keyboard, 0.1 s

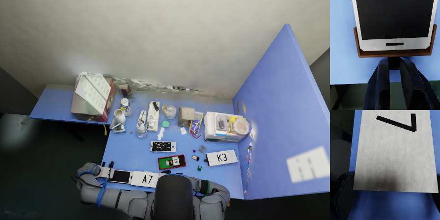R -10 1006 115, -70 71 7, 10 0 99, 74. L -329 1004 149, 12 99 -1, -13 0 -99, 12. Camera 1026, 1 87 50, 100 -2 0

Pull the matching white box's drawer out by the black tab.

R> x6 L> a3 w1 x12
